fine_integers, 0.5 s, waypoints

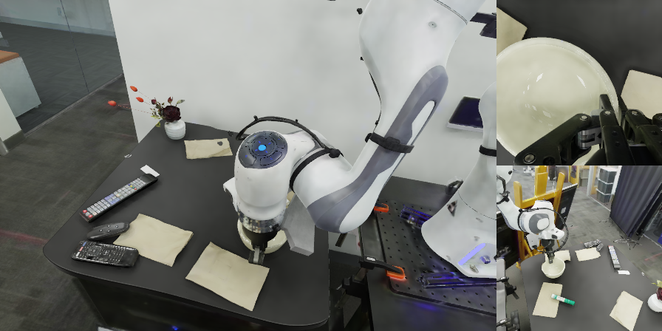R 459 129 46, -5 -20 -98, -1 98 -20, 8. Camera 450 513 608, 11 -77 -63, -98 -20 7
45950,12858,4569,105,-30731,3090,754

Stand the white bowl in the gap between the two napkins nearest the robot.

45581,12757,4622,173,-30739,3179,14
